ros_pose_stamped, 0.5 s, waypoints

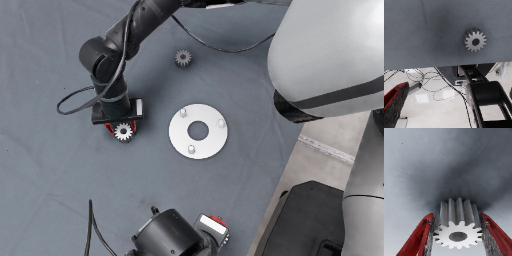R 450 25 24, -12 18 -98, -83 -56 0, 42. L 163 189 157, -18 -9 -98, -8 -99 10, 95. Camera 179 217 814, 16 -32 -93, -90 -44 0
right_pose: {position: {x: 0.4499, y: 0.0248, z: 0.0236}, orientation: {x: -0.877, y: 0.468, z: 0.097, w: 0.051}}
right_gripper: {position: 0.0421}
left_pose: {position: {x: 0.1633, y: 0.1886, z: 0.1566}, orientation: {x: 0.994, y: -0.044, z: -0.090, w: 0.048}}
left_gripper: {position: 0.0947}

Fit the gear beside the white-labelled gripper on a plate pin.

right_pose: {position: {x: 0.4136, y: -0.0120, z: 0.0930}, orientation: {x: -0.926, y: 0.359, z: 0.103, w: 0.052}}
right_gripper: {position: 0.0282}
left_pose: {position: {x: 0.1611, y: 0.1401, z: 0.0718}, orientation: {x: 0.972, y: 0.207, z: -0.110, w: 0.033}}
left_gripper: {position: 0.0660}
